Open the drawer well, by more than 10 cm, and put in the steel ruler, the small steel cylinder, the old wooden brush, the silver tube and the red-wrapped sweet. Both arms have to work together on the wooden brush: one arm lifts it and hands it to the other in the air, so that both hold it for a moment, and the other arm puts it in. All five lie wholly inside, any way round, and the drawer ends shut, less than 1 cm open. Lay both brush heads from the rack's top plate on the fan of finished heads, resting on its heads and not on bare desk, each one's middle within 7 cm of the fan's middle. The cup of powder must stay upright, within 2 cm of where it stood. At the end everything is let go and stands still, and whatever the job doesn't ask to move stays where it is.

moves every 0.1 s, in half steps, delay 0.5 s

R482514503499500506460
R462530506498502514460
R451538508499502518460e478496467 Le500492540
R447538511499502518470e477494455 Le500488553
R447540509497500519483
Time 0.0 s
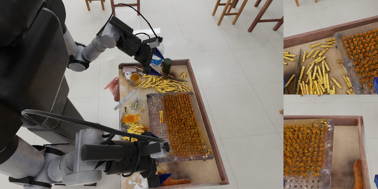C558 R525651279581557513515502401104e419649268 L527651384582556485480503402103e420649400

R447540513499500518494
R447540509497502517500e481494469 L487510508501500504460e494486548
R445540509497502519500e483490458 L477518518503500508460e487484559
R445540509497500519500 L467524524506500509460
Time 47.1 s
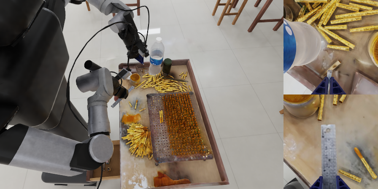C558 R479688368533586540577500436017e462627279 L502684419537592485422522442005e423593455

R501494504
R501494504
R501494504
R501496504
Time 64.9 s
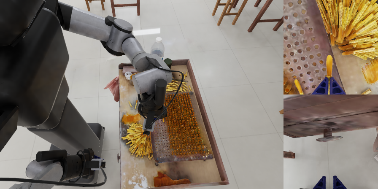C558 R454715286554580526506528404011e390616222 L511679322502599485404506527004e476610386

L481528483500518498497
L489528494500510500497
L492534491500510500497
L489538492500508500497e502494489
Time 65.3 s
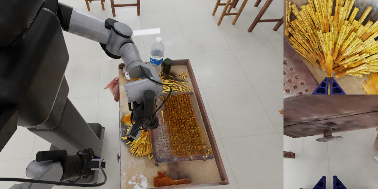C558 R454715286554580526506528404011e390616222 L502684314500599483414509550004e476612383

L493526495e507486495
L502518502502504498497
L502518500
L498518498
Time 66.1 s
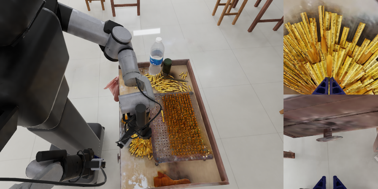C558 R454715286554580526506528404011e390616222 L498696309499599483424511565004e475612379

L503508504
hold
hold
L500502498500500500516
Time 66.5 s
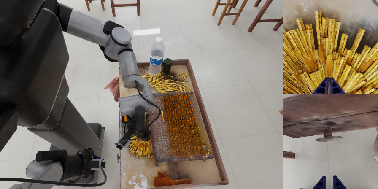C558 R454715286554580526506528404011e390616222 L497699308499598483425510565004e475612378

L500500498500500500516
L500500500500500500512e506486497
Le506486499
L505500503
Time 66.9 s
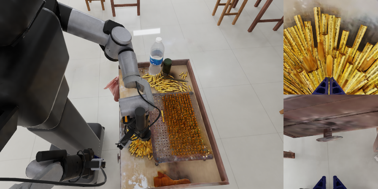C558 R454715286554580526506528404011e390616222 L497700309499599483425511566004e475611378

hold
hold
hold
hold
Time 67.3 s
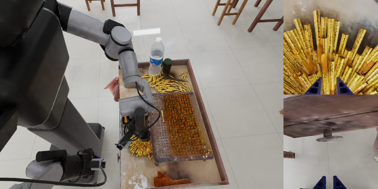C558 R454715286554580526506528404011e390616222 L497700309499599483426511566019e475610377

hold
hold
hold
L500476500
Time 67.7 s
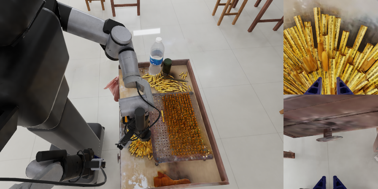C558 R454715286554580526506528404011e390616222 L497700309499599483426511566019e476610377

L500450500
L509430509498492498500
L517424519498484498500
L526442534499474496500
L528460536497468494500
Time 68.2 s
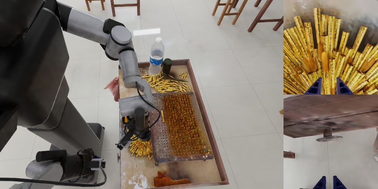C558 R454715286554580526506528404011e390616222 L497699309499599484425510566019e476609378

L529474544497468496500
L531478544497468496500
L531482544499466494500
L531482544499466494500
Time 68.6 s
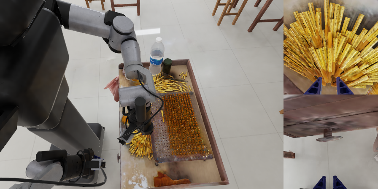C558 R454715286554580526506528404011e390616222 L500687313502599483419511558019e479603384

L533484543499466496500
L538488545497466496500
L522494525498482498500
L521500519500486498494
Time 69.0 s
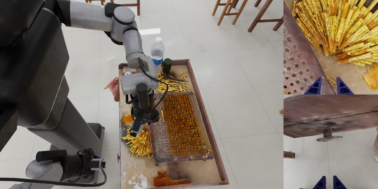C558 R454715286554580526506528404011e390616222 L507681322510598483408515536019e480600392

L527500518500484498494
L532502521500484498500
L523502517500488498500
L518502511500490498500
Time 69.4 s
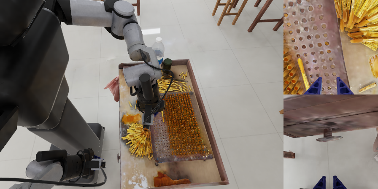C558 R454715286554580526506528404011e390616222 L514678331517598485402518512019e480598398

L515502508500492498500
L515504508498494500500
L513504506498494500500
L513504508
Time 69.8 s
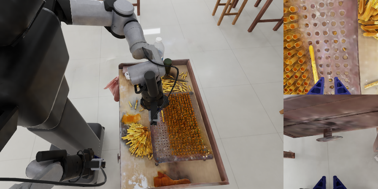C558 R454715286554580526506528404011e390616222 L519678334519597487402519503014e480598399

L511502506500496498500
L511502506500494500500
L509502503
hold
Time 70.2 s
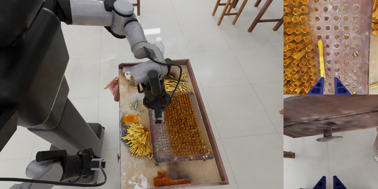C558 R454715286554580526506528404011e390616222 L522679336520597487402520497014e479599400

Le498510500
Le496510501
hold
hold
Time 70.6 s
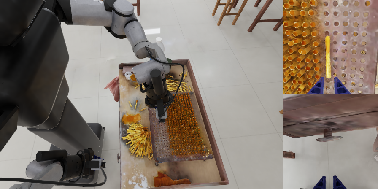C558 R454715286554580526506528404010e390616222 L524679338521597488402521494014e479599400

hold
L502516500
L506534497
L506538497
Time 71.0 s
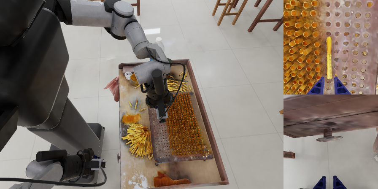C558 R454715286554580526506528404010e390616222 L524679337521597488402520494014e479600399

L506534499
L506526499
L504520499
L502510500
L500506502
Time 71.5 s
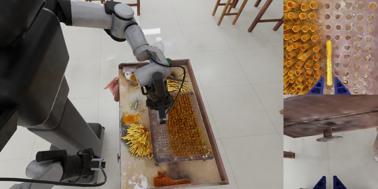C558 R454715286554580526506528404010e390616222 L525683337521597488402520494014e479602398

L500506500
L498506500
L498508500500500498495
L500508500500500498495
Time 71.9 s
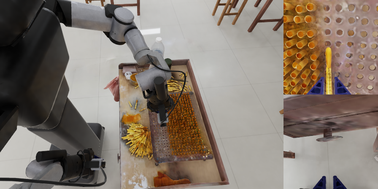C558 R454715286554580526506528404010e390616222 L526687336521597488402520494014e478604396

L498506500500500500489
L498504502500500502492
L498504502
L498504502
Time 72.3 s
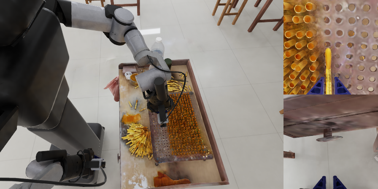C558 R454715286554580526506528404010e390616222 L526689336522597488402521494011e478604396

L495486505
L491470506
L485448492
L480438479
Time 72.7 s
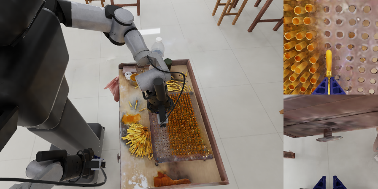C558 R454715286554580526506528404010e390616222 L526689336522597487402521494005e478605396

L482444475
L484456478
L492476489e499502496
L497490496e498508498
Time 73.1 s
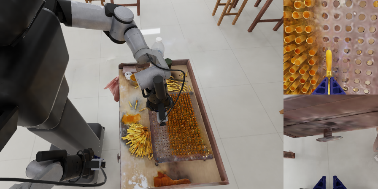C558 R454715286554580526506528404010e390616222 L525685337521597488402520494005e479603397

hold
hold
hold
hold
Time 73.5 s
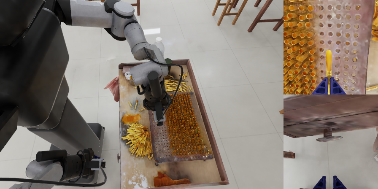C558 R454715286554580526506528404010e390616222 L522675333521597488402520494005e480599397

L486506488502514500496
L472512478502528502496
L461516472501536504496
L461516474501536506496
L459516474503536506496
L461516474503536504496
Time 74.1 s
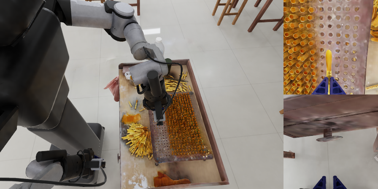C558 R454715286554580526506528404010e390616222 L521675332521597488402521497005e480600397

L463516474501536504496
L461516472501536504496
L461518472501536504496
L461522474503536504496
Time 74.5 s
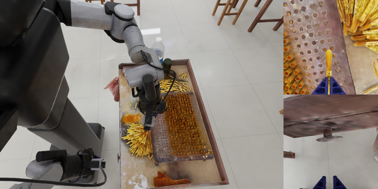C558 R454715286554580526506528404010e390616222 L513678326514598484404517524005e479601395

L466532475503534504496
L466540475503534506496
L475546484501526504496
L486544490500516502496
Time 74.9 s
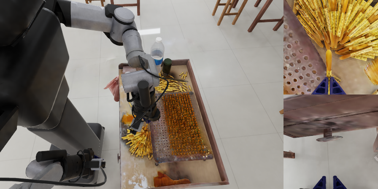C558 R454715286554580526506528404010e390616222 L505681320507598482414515549005e479603392

L491538495502512502496
L493524495502508502496
L498522498500504502496
L500522498
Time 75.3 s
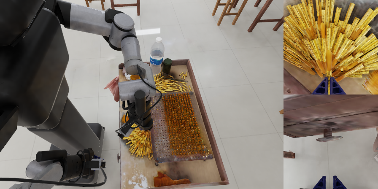C558 R454715286554580526506528404010e390616222 L499687316500598482426512567005e478605387

L498520500500502500496e503490493
L498516500e507484491
L505512503502502498496
L502514502502502500496
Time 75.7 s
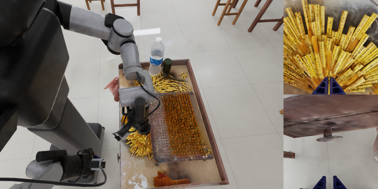C558 R454715286554580526506528404010e390616222 L497694314498599483432511573005e477608385

L500514500
L500510500
L500506502e503490495
Le503488495
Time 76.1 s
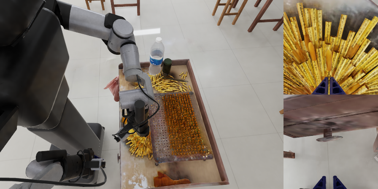C558 R454715286554580526506528404010e390616222 L496697314497598483433511574005e477607383

L504498501500502500515
L502500502500500500515
L504500501500500500512
hold
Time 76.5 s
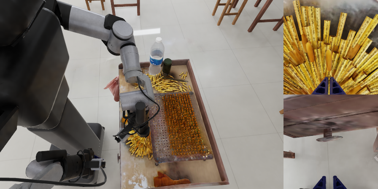C558 R454715286554580526506528404010e390616222 L496699314497599483434511574005e477608382

hold
hold
hold
hold
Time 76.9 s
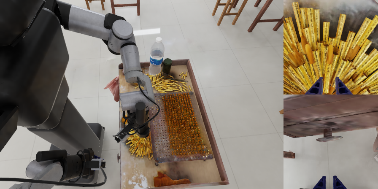C558 R454715286554580526506528404010e390616222 L496699314497599483434510575018e478607382

hold
L500480500
L500462500
L503436506
L502422512
L507418517
L503418520
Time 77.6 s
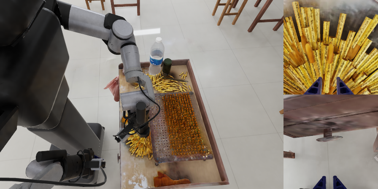C558 R454715286554580526506528404010e390616222 L496698314496599483434510575019e478605383

L505432517
L504446512
L499472506
L500492502
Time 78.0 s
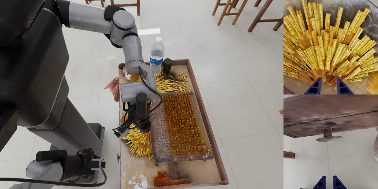C558 R454715286554580526506528404010e390616222 L497686316496599483434510575019e480599386

hold
hold
hold
hold
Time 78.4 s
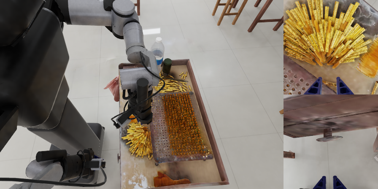C558 R454715286554580526506528404010e390616222 L498674319496599483434510575019e482593391

hold
hold
hold
hold
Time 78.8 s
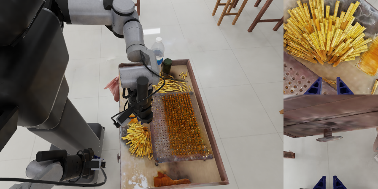C558 R454715286554580526506528404010e390616222 L498673319497598483434511575019e482592392

hold
hold
hold
hold
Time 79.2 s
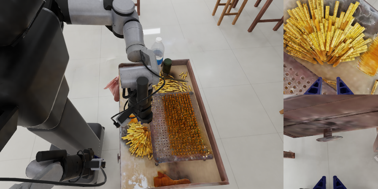C558 R454715286554580526506528404010e390616222 L498673320496598483434511575019e482592392

hold
